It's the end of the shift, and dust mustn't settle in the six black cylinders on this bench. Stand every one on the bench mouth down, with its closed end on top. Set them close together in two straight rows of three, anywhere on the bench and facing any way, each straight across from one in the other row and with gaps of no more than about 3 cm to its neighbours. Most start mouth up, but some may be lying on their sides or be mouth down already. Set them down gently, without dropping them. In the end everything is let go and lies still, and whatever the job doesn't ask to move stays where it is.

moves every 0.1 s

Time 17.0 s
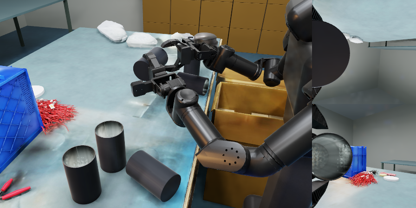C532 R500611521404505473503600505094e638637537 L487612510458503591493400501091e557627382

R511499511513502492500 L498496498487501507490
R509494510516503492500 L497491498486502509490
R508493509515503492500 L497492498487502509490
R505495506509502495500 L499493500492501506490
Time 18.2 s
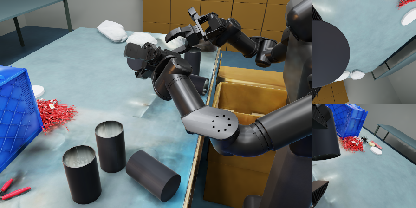C532 R509603529412548498539574556094e631619553 L481607505455541580525421555091e544605380

R502492505509501495500 L495493497492501505490
R500497503 L500494501
R500503503 L501500502
R500502503
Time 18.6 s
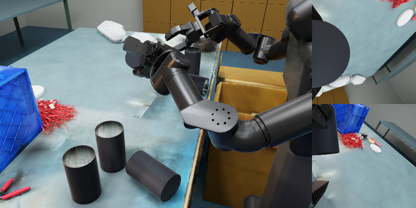C532 R509601529413550499540570559094e629617555 L480606504454543578528424559091e542601381

R500502504 L502499502
R500502504 L503498502
R500501503 L502499501
hold
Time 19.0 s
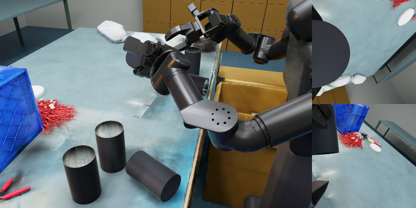C532 R509602529414550500540570559094e629617555 L480606504455543578528424558091e542601381

hold
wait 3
R502502504501501500500e503501500
R507506515505502499500e509503500
R514512529509502498500e517505500
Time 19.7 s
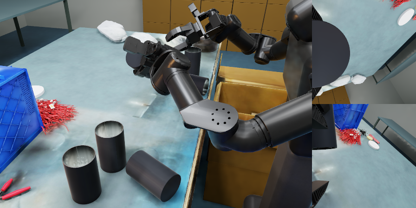C532 R510603532414551503542567561094e630617555 L480606504455543578528424558091e542601381

R521518544512503497500e526505501
R529524556515504494500e532505501
R538528563518505491500e536503501
R546530568520505489500e538500500
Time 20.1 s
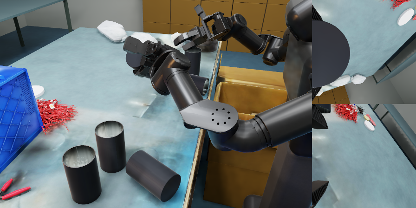C532 R524614556420556521551545573094e644618555 L480606504455543578528424558091e542601381

R553530568520505487500e539498500
R556527565519505485500e537495500
R555523559518504485500e532493500
R551517550515504486500e527492499
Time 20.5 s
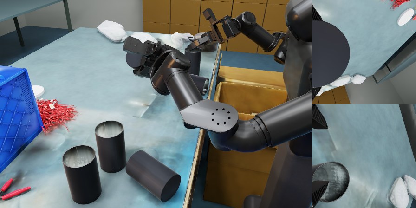C532 R545624581434563542561512578094e657616555 L480606504455543578528424558091e542601381

R541512536511503489500e521493500
R526506522507502493500e513495500
R510502508502500497500e505498500
R502500502
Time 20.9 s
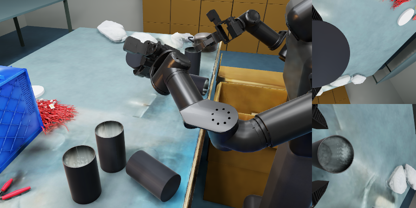C532 R554627589441564549563500577094e662615555 L480606504455543578528424558091e542601381

hold
hold
hold
L499508500495500503490e499498502
L496529499484502510490e497492506
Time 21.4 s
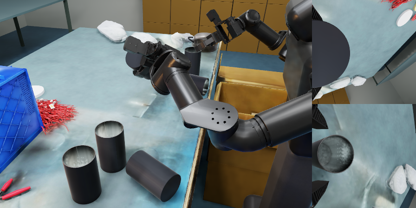C532 R554626589441564549563500577094e662615555 L480608504453545576531428562091e542600381

L491554492470504518490e496486511
L482568479460504523490e495482514
L471563466457503523490e495480515
L467546460462502521490e496482513
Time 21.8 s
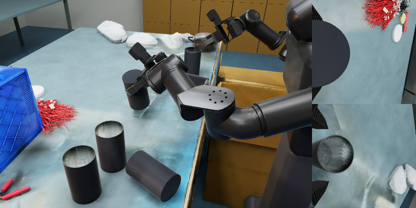C532 R554626589441564549563500577094e662615555 L471633494440563549550482585091e540594386

L474524469475500514490e498488508
L488509486490499506490e499495504
L498501498
hold
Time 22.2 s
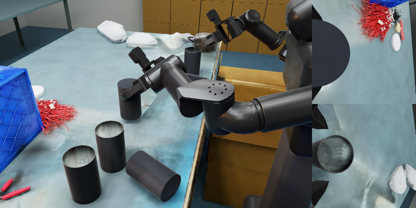C532 R554626589441564549563500577094e662615555 L467637488434564539550499586091e540592387

hold
L498500498
L498500499
hold
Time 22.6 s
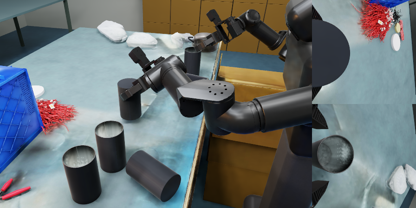C532 R554626589441564549563500577094e662615555 L467637488434564539550500586091e540592387

hold
hold
hold
R497505502 L498504499
R495509504 L496507498
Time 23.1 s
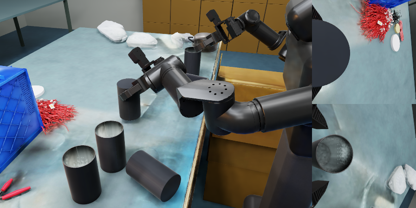C532 R553627590441564549563500578094e662615555 L466638488433564539550500586091e540592387

R494513504 L495510497
R493513503 L495512497
R493513503 L496511498
R494513504 L499511499
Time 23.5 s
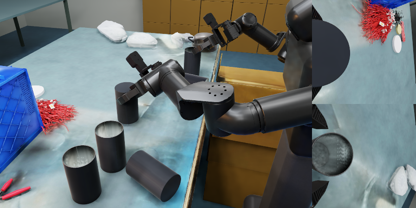C532 R551632592441564549563500578094e660616555 L464641487433564538550500587091e540593388

R494513504 L500508500
R494513504 L501508500
R493513504 L501504500500501499514
R493513504 L501503500500501499505
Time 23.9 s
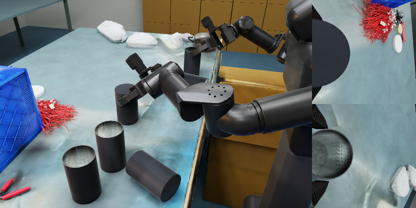C532 R548636594441564549563500578094e659617554 L464643487433564539550500586092e540594387

R493513504 L502502499
R493512505 L503500499
R492512506 L504497497
R492511506 L506493496
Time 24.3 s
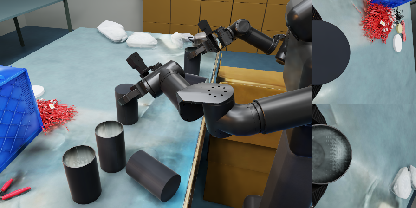C532 R545641596441564548563500577094e657617555 L464641487434564539550500586094e540593387

R494509505 L507490495
R495506504 L508490496
R497503503500500500482 L508490495
R499501501500500500482 L508490495
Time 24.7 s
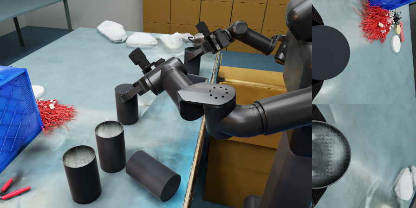C532 R543643597440564548563501578091e656617555 L467637485434564539550500586094e540592384

R500500501501500500484 L509490496
R500500501501500500488 L510491497
R500496500500500500488 L513494498
R500493500500500500488 L514497498
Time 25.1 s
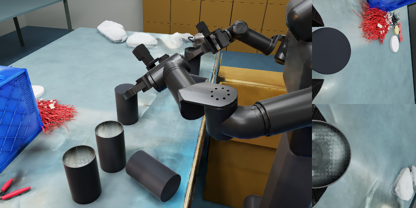C532 R543643597440565548563501578089e656617555 L470633484433564539550500586094e540591381

R499489499497500502490 L515499499503500497500
R498485498493500504490 L515500500508499494500
R497484497492501505490 L514500499510499493500
R497485496492501506490 L515501500510499493500
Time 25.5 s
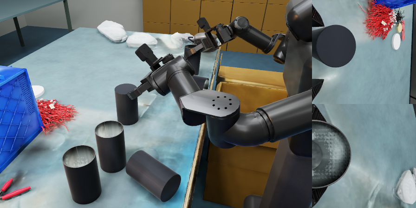C532 R542638595437566541562512577089e655617555 L476631484437563545549487586094e541595376

R496488494491500506490 L516502501510500492500
R497489493490500506490 L517502501510500492500
R496488493490500506490 L515501500510499493500
R496489493491501505490 L516502501510499493500
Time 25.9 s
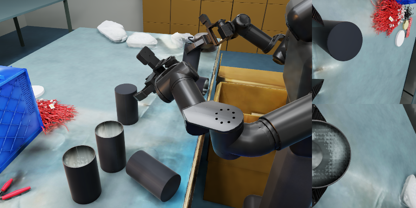C532 R541634591432566531560527575089e655618555 L482630485443562554546470584094e543599371

R496489493491501505490 L516502501510499492500
R496490492490500506490 L516502502511500492500
R497490493490500506490 L515501502511500493500
R496490492490501506490 L515502502510499493500
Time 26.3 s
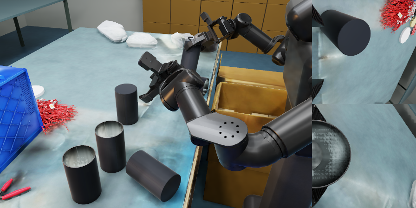C532 R539630587427565521558542570089e654619554 L488630486448558562541453578094e545604367

R496489492491501506490 L516500503510499493500
R496490491491500505490 L516500503511499492500
R496490492490500505490 L515500502511499492500
R496490492490500506490 L515500503511499493500
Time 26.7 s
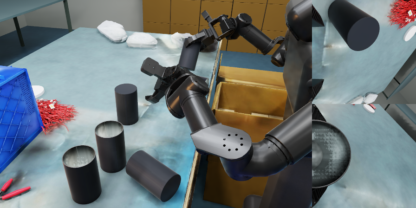C532 R538627583423562513554554564089e653620554 L493628487451553569535439571094e548609364

R496491492490501506490 L515498504511499493500
R495490491490501506490 L515498504511499492500
R495490491491500505490 L513496504511499492500
R496490491491500505490 L513496504511499492500
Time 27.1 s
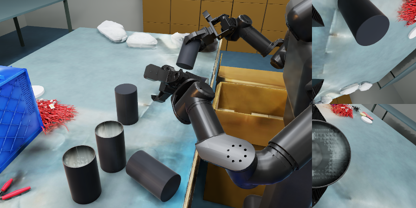C532 R536623579418557504549568555089e653622552 L498625490455545577526424559094e552614362

R496491491490500506490 L512496504511499493500
R496491490490500506490 L512496504512499493500
R496490491490500506490 L512495504512499492500
R496490491490500505490 L512495504511499492500e508509497
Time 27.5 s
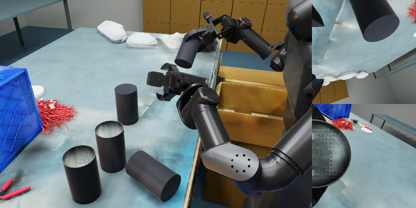C532 R534619574414550496543578545089e652625550 L502622491458535583517412545094e555619361

R496491490490500505490 L512494505511499492500
R495491490491500505490 L513494506511499492500
R495491489491500506490 L513494506512499492500
R495490489490500506490 L513493506512499493500
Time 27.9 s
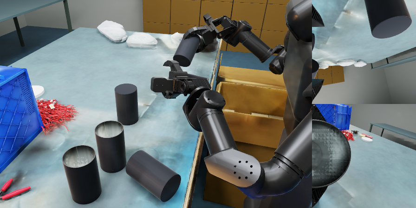C532 R533616570410543489538587533089e651628547 L506619494459525588507405530094e559624361

R496490489490500506490 L512495505512499492500
R496489489490500506490 L513494506512499492500
R497493493494500504490 L508498504507499495500
R499496498 L505501502502500498500
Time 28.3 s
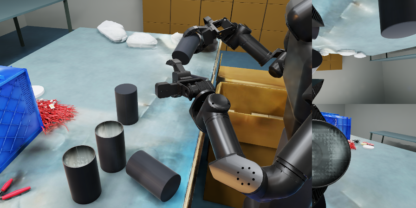C532 R531614567408537485533592524089e650631545 L510617495459517589499402518094e562628362

R500498499
R500498499
hold
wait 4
R495502495499500500490e499501499
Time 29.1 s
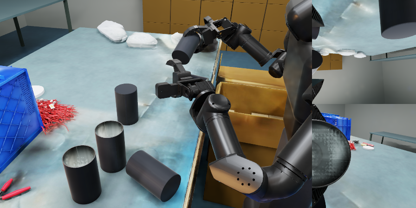C532 R531613567408536485532592524089e650631544 L510617495459517589498402518094e562628362

R484507479494499502490e498505495
R471514457489497505490e498510489
R463521438485496506490e497515483
R461521427483497507490e497517479
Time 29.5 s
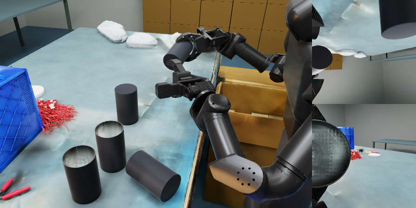C532 R519617550405524479523597507089e649635539 L510617495459517589498402518094e562628362

R464517421482497508490e498517477
R472512422482498509490e499516477
R480508431484499508490e500514478
R488504445488500507490e501511482
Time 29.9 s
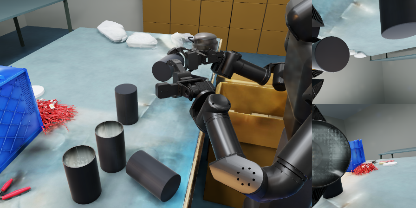C532 R508621523403506475510598484089e648641531 L510617495459517589498402518094e562628362

R494501465493500504490e501506489
R499501483497499501490e501503495
R500500495
hold
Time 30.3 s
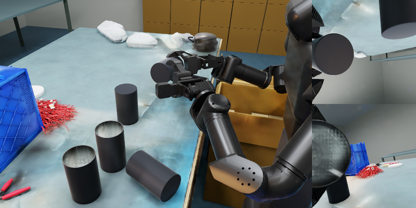C532 R507621517403503475508598479089e648643528 L510617495459517589498402518094e562628362

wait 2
L499500505
L497500510501501499500
L496501512
L495502512
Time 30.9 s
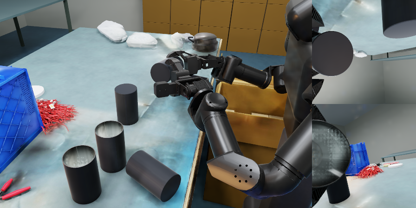C532 R507621517403503475508598480089e648643528 L509617499460517590497402517094e561629365

L497502513500500499500
L497501513
L496502512
L495502512
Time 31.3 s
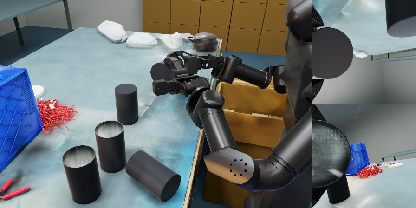C532 R507621517403503474508598480089e648643528 L508618504460517590496402517094e560629370

L495502512
L496502512
L496503512
L495502512
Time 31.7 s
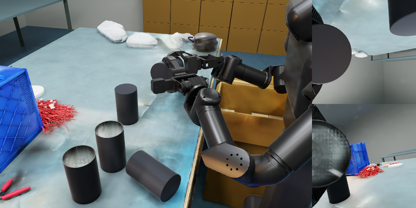C532 R507621517403503474508598480089e648643528 L507618508460517590496401517094e559629374

L495502510
L496501508
L498501505500501500482
L499500503500501500482
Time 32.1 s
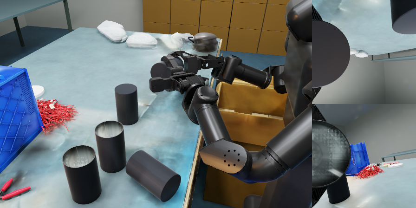C532 R507621517403503475508598479089e648643528 L505619511461517591496401517091e558628377

L498500501499500500484
L498500501499499500486
R501501500500500500514 L498500501500499500486
R501501500500500500506 L498500500500500500486
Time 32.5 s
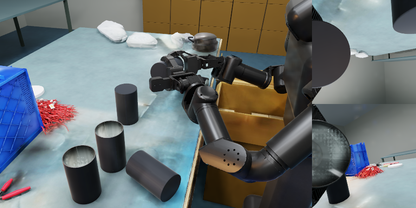C532 R507621517403503475508598479090e649643528 L505619512461517590496402517090e558628378

R502500500500500500505
R502500502
R506501505
R509502508
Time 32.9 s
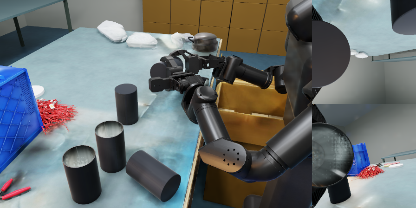C532 R509621517403502474508597479094e650643528 L505619512461518590496402517090e558628378

R511502510
R512502511
R513502510
R513502510
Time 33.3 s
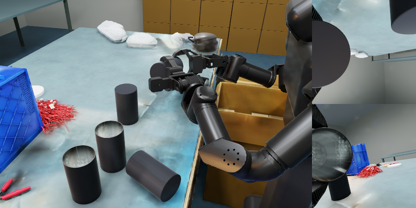C532 R514621520403502474508597479094e655641529 L505619512461517590496402517090e558628377

R513502510
R513502511
R509500512505496494500 L499498498494500504490
R505498513510491490500 L497497495488501508490
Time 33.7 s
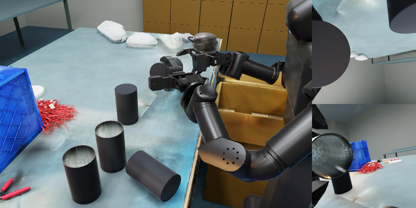C532 R518622522404506471512597481094e659639532 L505620511461520590498402521090e557627377

R498493516513490489500 L497493495485502511490
R494494515513490488500 L497493495484502511490
R491492512513490489500 L497493495484502511490
R490493511512491489500 L496494495485502510490
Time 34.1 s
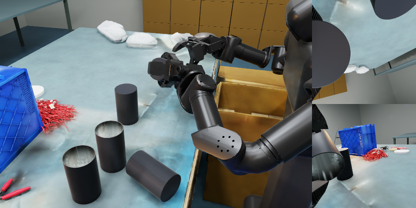C532 R516619526414530459531595504094e649626549 L503617508459536584514412545090e550618377

R493495508507495493500 L498496497491501506490
R493494507508494493500 L496495495490501507490
R492497506511491489500 L495496492485502509490
R488489511513491489500 L492490491484502511490
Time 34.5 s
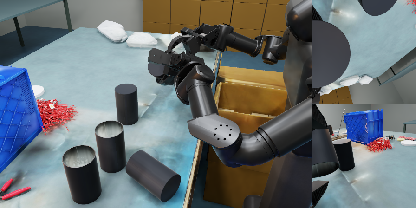C532 R514617528425547454542588521094e638616556 L502616506456546577525424559090e546610377

R488490508512490489500 L492490491484501511490
R488490507512490489500e452480501 L493492491484501511490
R487490507511491489500e451480496 L493491492484502511490
R486488502510490489500 L494491493484502511490
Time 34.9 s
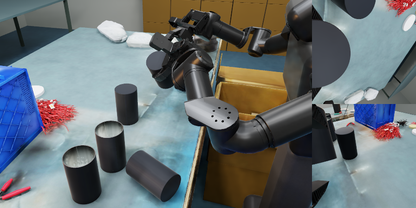C532 R510614530442566453551575543094e621607557 L499613502450556566537444575090e542600379

R487489504511490489500 L493491493484502511490
R491492503506495494500 L496495496491501506490
R495496502e492489500 L498497499
R500501503e501495503
